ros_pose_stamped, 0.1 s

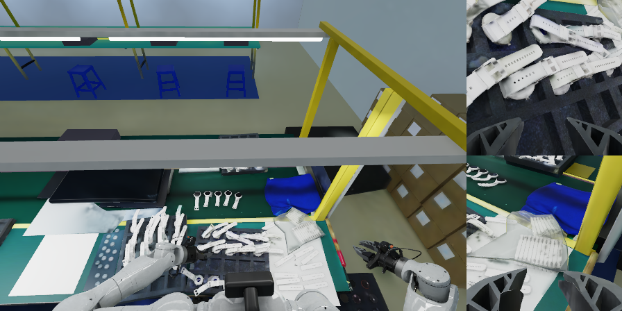R 257 -511 273, 72 39 -57, 49 -87 3, 32. L 306 150 102, 28 -65 -71, -38 -75 54, 34. Camera -82 51 1178, 71 -3 -71, -3 -100 1
right_pose: {position: {x: 0.2568, y: -0.5113, z: 0.2731}, orientation: {x: -0.856, y: -0.232, z: -0.450, w: 0.104}}
right_gripper: {position: 0.0318}
left_pose: {position: {x: 0.3057, y: 0.1495, z: 0.1025}, orientation: {x: 0.914, y: -0.136, z: 0.201, w: 0.326}}
left_gripper: {position: 0.0338}

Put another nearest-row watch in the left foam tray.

right_gripper: {position: 0.0317}
left_pose: {position: {x: 0.2900, y: 0.0829, z: 0.1051}, orientation: {x: 0.908, y: -0.219, z: 0.154, w: 0.322}}
left_gripper: {position: 0.0339}
